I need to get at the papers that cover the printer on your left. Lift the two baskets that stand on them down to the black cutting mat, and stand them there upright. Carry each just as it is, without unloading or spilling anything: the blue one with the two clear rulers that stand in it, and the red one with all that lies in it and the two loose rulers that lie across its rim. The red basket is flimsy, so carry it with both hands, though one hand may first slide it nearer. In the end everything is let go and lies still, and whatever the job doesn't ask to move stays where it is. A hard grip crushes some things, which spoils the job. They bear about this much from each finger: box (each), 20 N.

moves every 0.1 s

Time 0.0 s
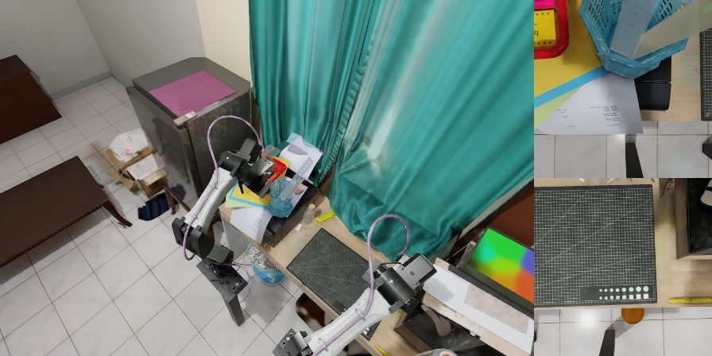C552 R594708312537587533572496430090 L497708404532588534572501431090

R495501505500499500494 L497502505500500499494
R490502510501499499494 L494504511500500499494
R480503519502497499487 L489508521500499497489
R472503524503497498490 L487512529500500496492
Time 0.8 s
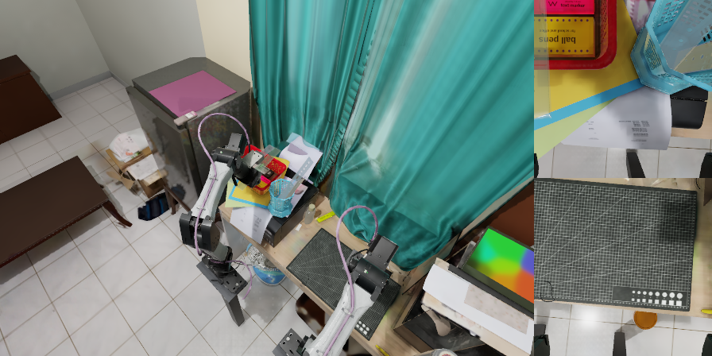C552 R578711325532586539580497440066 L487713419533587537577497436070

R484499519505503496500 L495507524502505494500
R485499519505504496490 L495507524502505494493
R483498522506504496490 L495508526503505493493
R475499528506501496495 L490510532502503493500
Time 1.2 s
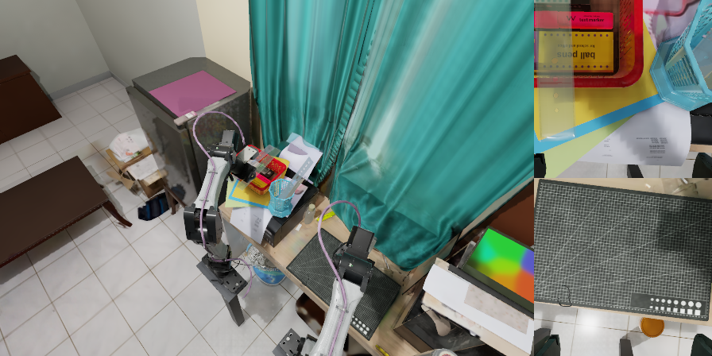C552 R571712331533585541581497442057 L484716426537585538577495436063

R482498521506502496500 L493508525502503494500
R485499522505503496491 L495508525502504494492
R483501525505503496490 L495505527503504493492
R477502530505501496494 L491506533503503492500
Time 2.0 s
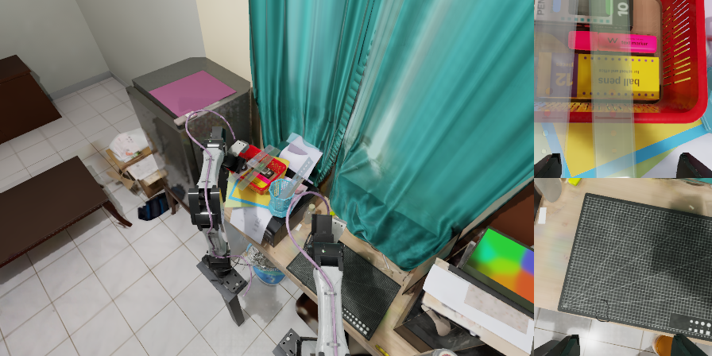C552 R552715347533581548586496449039 L475725445543582538577488438049

R482499526505501497500 L494501528504503494500
R484495527507502497490 L495502528504503494492
R482492529509502496491 L495501529504503493493
R476492534509501496495 L492502536504502493500
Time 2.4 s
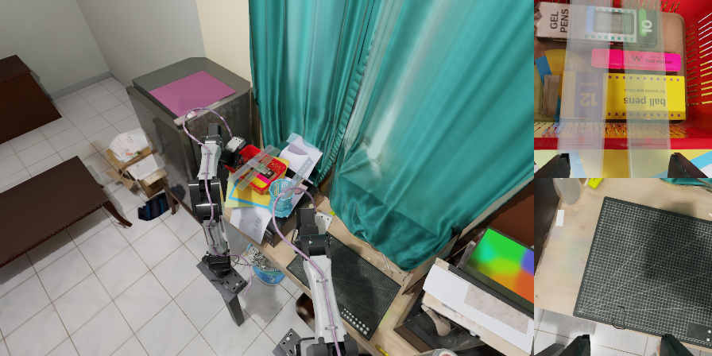C552 R544717355533580551588495452030 L472728454546580540577486438042

R481493528508501497500 L494502528503502494500
R482492529508501497500 L495504527503502494500
R480491530509501497500 L496502529503503494500
R474491536509500496500 L493503536504502493500
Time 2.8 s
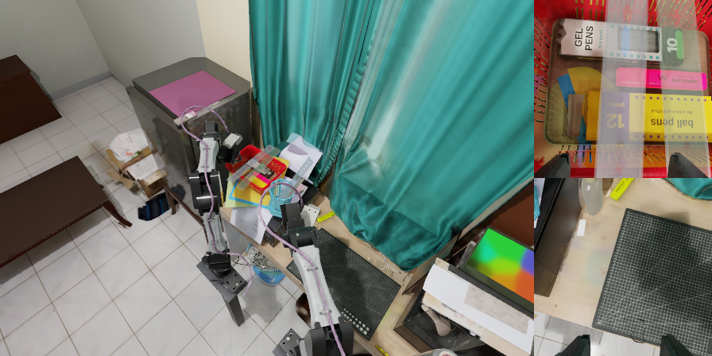C552 R536718363532577554589494455030 L469731463548578541577484439042

R480493529507500497500 L494504528503502494500
R482493529507500497500 L495506526502502494500
R481492531508500497500 L496504529503502494500
R476493537509499497500 L495505536503502494500
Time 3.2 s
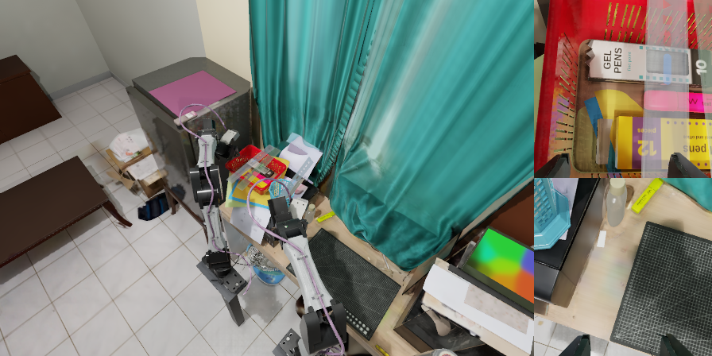C552 R529719370532576557590493458030 L466734472549576542578483439042

R480494530507500498500 L496506526502502494500
R482496531507500498500 L496508523501502494500
R482494534508500497500 L497506523500502494500
R478495540508499497500 L497506529501502494500
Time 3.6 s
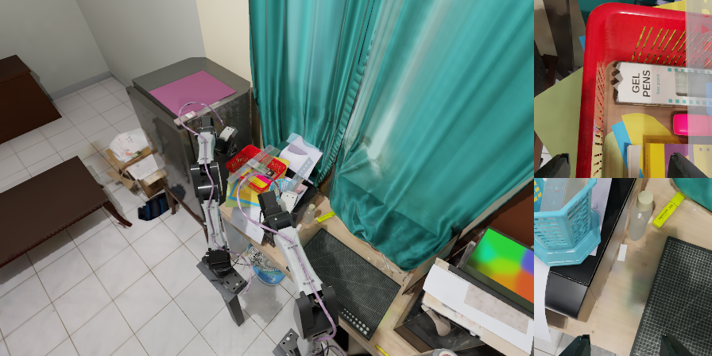C552 R521721380531573561592494461030 L463737483551573545577483439042

R482496532507499497500 L498507520500502495500
R485498533507499497500 L500508509498502495500
R485497536507499497500 L501505505497502495500
R481497544507498496500 L501501507499502495500
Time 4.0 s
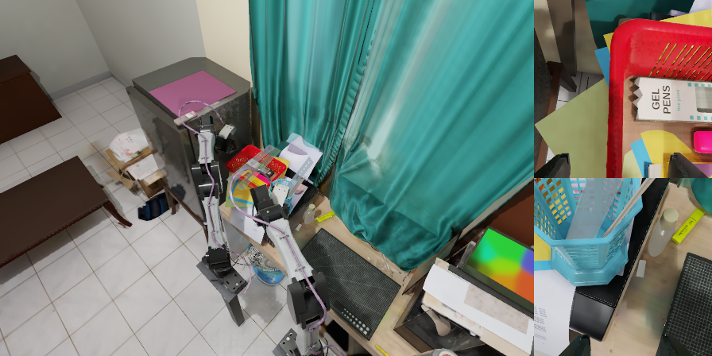C552 R515723390530571564593494463030 L462739489552573545577483439042

R484498535506498497500 L501502505499502495500
R487501534505497496500 L501504499498501495500
R488500535506497496500 L502503498498501496500
R485499544507497496500 L502502498498501496500
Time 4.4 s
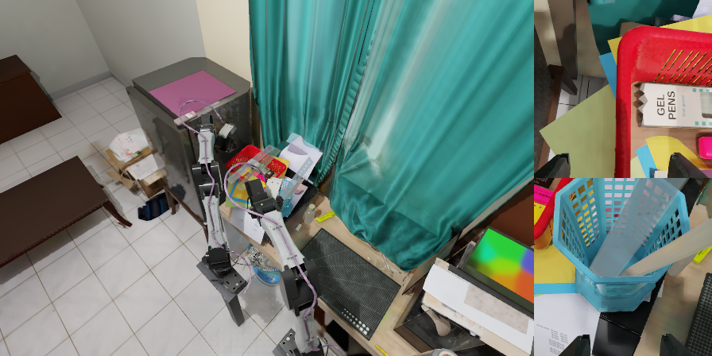C552 R510725401529568567594494467030 L462739490552572545577482439042

R489500536506498497500 L502502498498502496500
R491502531505498496500 L502502498498502496500
R494500527504499497500 L502502498498501496500
R494498528505499497500 L501502498
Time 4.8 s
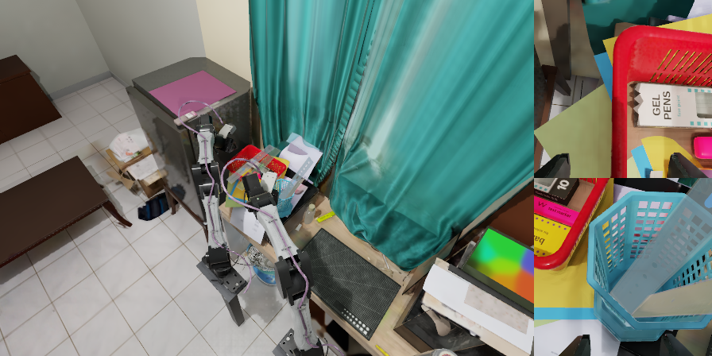C552 R506727410528566570595493469030 L462739489555571544576479438042

R495499526504499497500
R497502520503499497500
R498502517502499497500
R499500512502500498500
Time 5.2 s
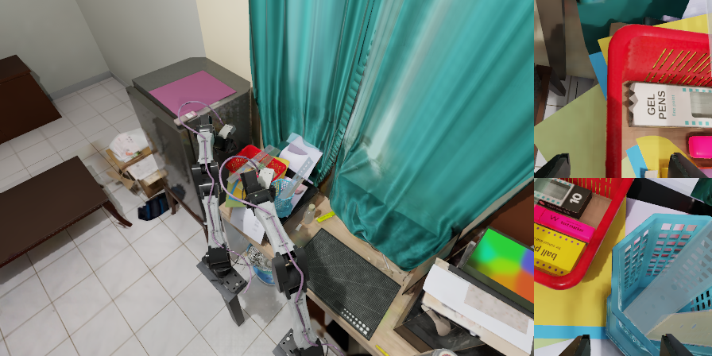C552 R504728415527564572595493471030 L463740489556571543575478438042

R499499512502500498500
R500500511
R500502512
R500505511501500497500
